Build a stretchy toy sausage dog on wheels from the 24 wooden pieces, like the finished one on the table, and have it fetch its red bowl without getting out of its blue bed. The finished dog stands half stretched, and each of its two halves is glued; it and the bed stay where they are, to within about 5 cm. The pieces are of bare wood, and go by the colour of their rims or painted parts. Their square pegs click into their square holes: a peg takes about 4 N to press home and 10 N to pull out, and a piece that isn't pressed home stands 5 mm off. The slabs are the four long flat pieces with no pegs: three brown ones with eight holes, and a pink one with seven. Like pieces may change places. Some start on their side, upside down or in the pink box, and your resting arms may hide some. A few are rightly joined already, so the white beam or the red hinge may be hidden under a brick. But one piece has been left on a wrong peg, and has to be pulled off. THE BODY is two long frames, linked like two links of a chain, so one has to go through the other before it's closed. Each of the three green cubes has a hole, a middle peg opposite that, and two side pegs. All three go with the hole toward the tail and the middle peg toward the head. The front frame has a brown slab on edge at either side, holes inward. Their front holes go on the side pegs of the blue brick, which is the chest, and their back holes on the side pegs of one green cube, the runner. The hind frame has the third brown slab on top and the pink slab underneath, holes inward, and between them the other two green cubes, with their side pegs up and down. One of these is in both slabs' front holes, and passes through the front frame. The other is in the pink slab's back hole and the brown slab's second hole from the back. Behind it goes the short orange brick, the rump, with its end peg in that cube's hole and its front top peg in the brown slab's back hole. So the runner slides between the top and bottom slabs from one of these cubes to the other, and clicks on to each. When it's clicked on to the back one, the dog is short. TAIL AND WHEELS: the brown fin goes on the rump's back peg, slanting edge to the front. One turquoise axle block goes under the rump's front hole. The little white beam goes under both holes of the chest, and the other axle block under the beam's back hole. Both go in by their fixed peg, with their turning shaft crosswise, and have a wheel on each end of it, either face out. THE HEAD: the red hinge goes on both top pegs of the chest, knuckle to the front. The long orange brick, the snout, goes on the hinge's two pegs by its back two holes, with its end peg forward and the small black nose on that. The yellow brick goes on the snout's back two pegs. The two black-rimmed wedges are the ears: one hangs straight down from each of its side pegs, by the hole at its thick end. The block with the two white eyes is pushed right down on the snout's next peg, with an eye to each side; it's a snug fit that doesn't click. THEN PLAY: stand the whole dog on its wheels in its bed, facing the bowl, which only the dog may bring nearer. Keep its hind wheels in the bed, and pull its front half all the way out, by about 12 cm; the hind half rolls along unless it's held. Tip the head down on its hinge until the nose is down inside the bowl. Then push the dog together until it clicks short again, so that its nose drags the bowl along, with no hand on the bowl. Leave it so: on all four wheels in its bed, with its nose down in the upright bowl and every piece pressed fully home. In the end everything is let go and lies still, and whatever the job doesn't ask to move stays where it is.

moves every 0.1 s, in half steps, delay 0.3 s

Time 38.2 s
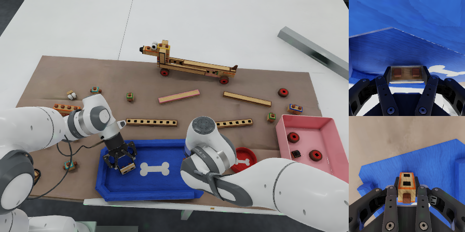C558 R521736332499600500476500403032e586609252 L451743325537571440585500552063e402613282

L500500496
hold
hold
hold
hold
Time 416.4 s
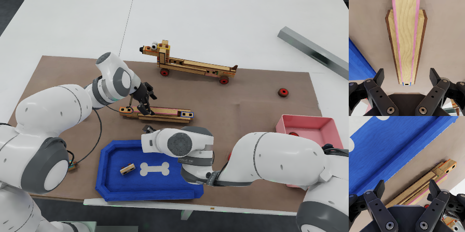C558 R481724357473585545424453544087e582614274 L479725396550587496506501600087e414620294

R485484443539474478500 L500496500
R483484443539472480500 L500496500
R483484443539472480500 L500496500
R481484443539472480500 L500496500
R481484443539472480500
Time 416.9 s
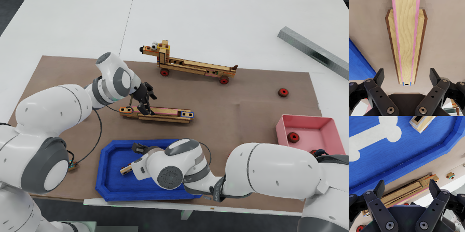C558 R473724343471577557410458513087e579613269 L479725396550587496506501600087e414620294

R479482441539472482500
R479484441539470482500
R477486443539470482500
R479490447539470482500
R477494447539470482500
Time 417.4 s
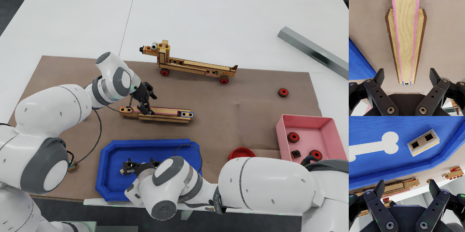C558 R465723331467568566406470484087e576613266 L479725396550587496506501600087e414619294

R477506455539468480500
R478516463535470480500
R485520479527476484500
R488528497517484487500
R490530509512490491500
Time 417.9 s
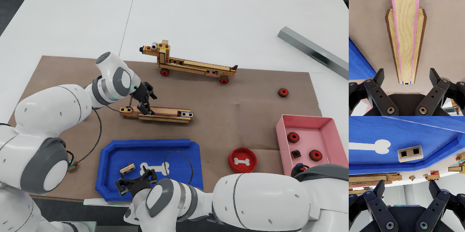C558 R459722319460556572409487460087e574613263 L479725396550587496506501600087e414619294

R491530515510494493500
R489528517508494494500
R487524515508496496500
R485522515506496498500
R483520517506496498500
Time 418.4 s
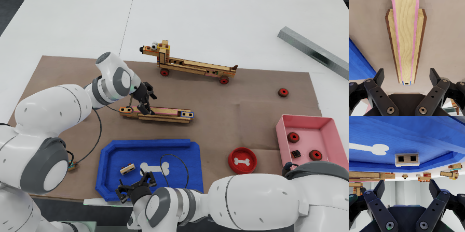C558 R458727317456552574413496451087e572614265 L479725396550587496506501600087e414619294

R485518517506496498500
R487514515506498498500
R489510513
R489506511
R491504511
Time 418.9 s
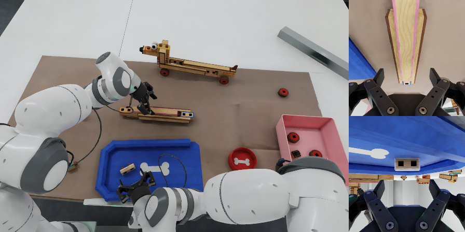C558 R457730318456551574414499449087e570616268 L479725396550587496506501600087e414619294

R491502511
R493504510
R494504506
R496502502
hold
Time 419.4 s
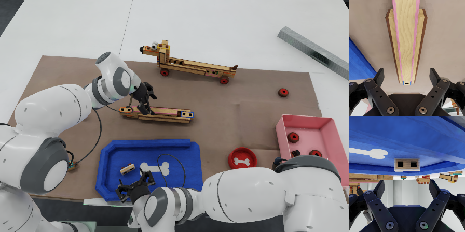C558 R456730319456550574414500449087e568617269 L479725396550587496506501600087e414619294

hold
hold
hold
hold
hold
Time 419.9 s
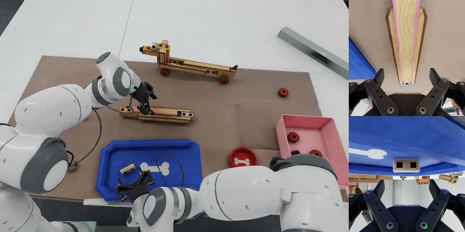C558 R455731320456550575414500449087e567618271 L479725396550587496506501600087e414620294

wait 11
R495520514 L510528499
R488538527 L516550499
R486542527 L518554499
R480552529 L522562501
R475556525 L522562503
R473552524494500502500 L522556505
R477544515494500504500 L516542505
R477538513496502504500 L516536505
R481532511496502504500 L514530505506500500500
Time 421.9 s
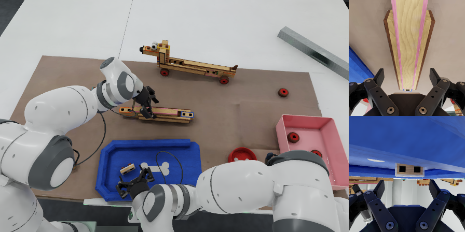C558 R455734324456549575414502448087e566620274 L481731395550587495506503600087e416621296

R480530509 L514530507506500500500
R482530509 L514530505506502500500
R484528509 L514532505
R486524507 L514532505
R486522505 L514532505
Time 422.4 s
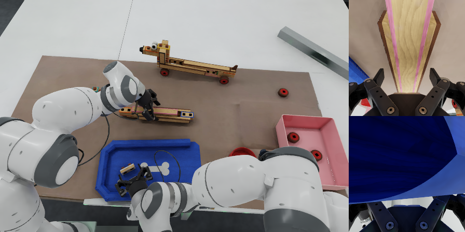C558 R453738326456549575414502448087e563623278 L483737395550586495506503600087e418623299

R488520503 L512526505
R488520503 L510520507
R488520503 L508514508
R490518503 L508510508
R492514502498500502492 L508510508506500500492
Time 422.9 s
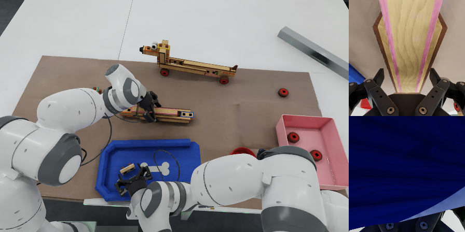C558 R452739327456549575414502448087e562623279 L484740394550587495506503600087e419624300

R496508502498500502492 L508510508506500500492
R498502502500500502492 L508510506504500500493
L506510502
R502494498 L502506500
R502494498
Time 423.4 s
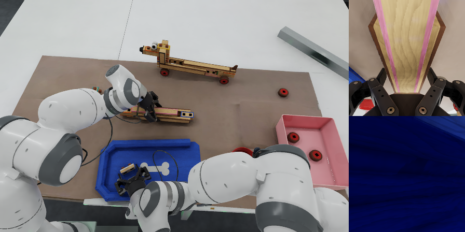C558 R451742327455550574414500449079e561625280 L484741395550586496506501600080e419625300

R502494498
R504494500
R504494500
R504494500
R504494500500500500460 L500498500500500500460
R504494500500500500460 L500498500500500500460
R504494500500500500460 L500498500500500500460
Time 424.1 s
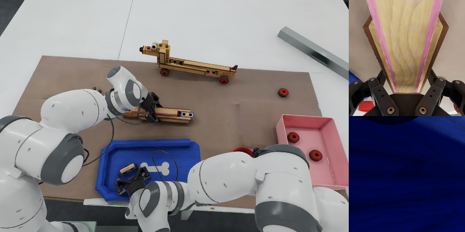C558 R450742327455550574414500449079e561626281 L485742395550587497506500600080e420625301

R504494500500500500460 L500498500500500500460
R504496500500500500460 L500498500500500500460
R504496500500500500460 L500498500500500500460
R504498498
R504500498
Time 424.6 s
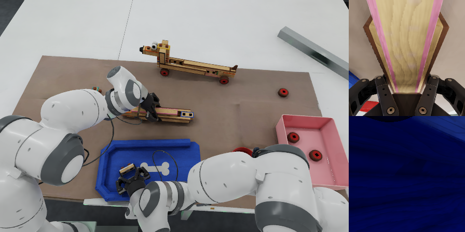C558 R450742327455549574414500449063e561626281 L485742395550587497506500600064e420625301

R504500498
R506502498
R504502498
R504502498
hold
hold
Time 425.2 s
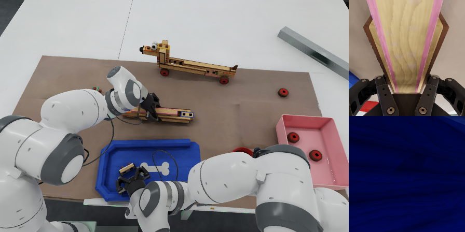C558 R450741327455549575414500449063e561625280 L485742395550587497506500600064e420625301

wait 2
R500470502
R502442502
R506422506494514498490 L500500500
R515416509490528495490
R523426511488540493490
